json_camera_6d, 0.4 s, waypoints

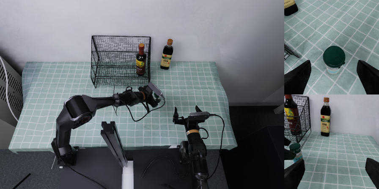R 223 74 853, -3 -71 71, 100 -7 -4, 100. L 70 9 969, 56 -3 83, 61 69 -39, 74. Camera 937, 2 -51 -86
{"right": {"position": [0.223, 0.074, 0.853], "rotation": [-0.077, -0.702, -0.708, 0.997, -0.072, -0.037], "gripper": 0.100}, "left": {"position": [0.070, 0.009, 0.969], "rotation": [0.563, -0.721, -0.404, 0.609, 0.693, -0.387], "gripper": 0.074}}

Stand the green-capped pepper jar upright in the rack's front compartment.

{"right": {"position": [0.223, 0.074, 0.853], "rotation": [-0.077, -0.702, -0.708, 0.997, -0.072, -0.037], "gripper": 0.100}, "left": {"position": [0.087, 0.003, 0.982], "rotation": [0.546, -0.723, -0.423, 0.611, 0.689, -0.390], "gripper": 0.075}}
